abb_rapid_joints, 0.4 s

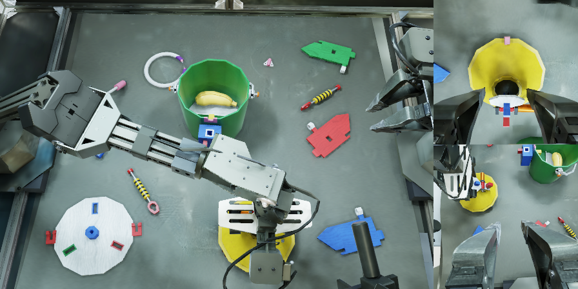R joints 32 -43 31 158 -69 -146, -67 -219 309, 0 64 -77, 100 0 1, 24. L joints -18 48 -45 -1 86 70, -172 -65 82, -1 0 -100, -2 100 0, 62. Camera -374 3 836, 44 2 -90, 3 -100 -1
T_ROB_R: MoveAbsJ [31.8,-43.1,30.7,157.8,-69.0,-146.1], vmax, fine, tool0;
T_ROB_R: g_MoveTo 24.0;
T_ROB_L: MoveAbsJ [-18.0,47.9,-45.1,-0.9,86.4,70.0], vmax, fine, tool0;
T_ROB_L: g_MoveTo 62.1;

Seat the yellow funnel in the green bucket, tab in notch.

T_ROB_R: g_MoveTo 24.2;
T_ROB_L: MoveAbsJ [-17.9,48.1,-44.7,-1.1,86.4,70.1], vmax, fine, tool0;
T_ROB_L: g_MoveTo 63.4;
